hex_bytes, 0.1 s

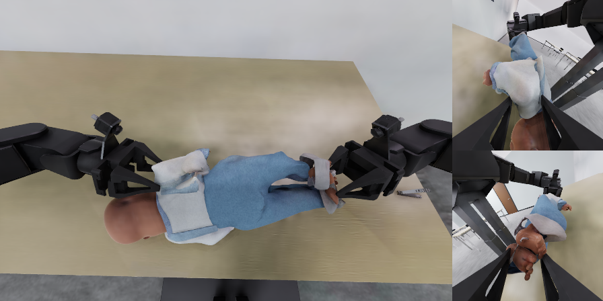R 198 310 109, -93 9 -36, -30 41 86, 49. L -128 318 123, 96 20 -21, -11 -41 -90, 49. Base. Camera 465, 1 87 50, 100 -1 0

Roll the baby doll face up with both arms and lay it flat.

7DD8077C87F67D772FEC084081B8178427C28C2900800800800
